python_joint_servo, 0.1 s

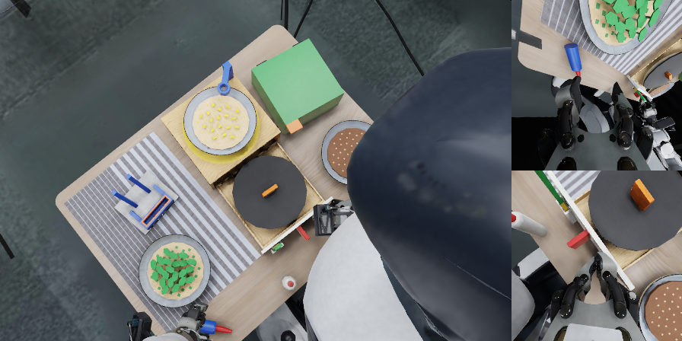R joints -96 -40 26 -115 -75 17 20, 148 -43 62, 42 56 -71, 79 -61 -2, 0. L joints 148 -15 -105 -127 -33 37 -19, 158 314 130, 7 -26 -96, 61 -75 25, 51. Camera 176 135 1134, 15 -13 -98, -65 -76 0
right.servo_j([-1.673, -0.707, 0.452, -2.014, -1.314, 0.304, 0.351])
right.gripper.move(0.000)
left.servo_j([2.591, -0.259, -1.835, -2.210, -0.583, 0.648, -0.323])
left.gripper.move(0.051)

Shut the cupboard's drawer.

right.servo_j([-1.604, -0.722, 0.495, -1.992, -1.258, 0.244, 0.380])
left.servo_j([2.435, -0.169, -1.654, -2.177, -0.660, 0.695, -0.259])
left.gripper.move(0.052)
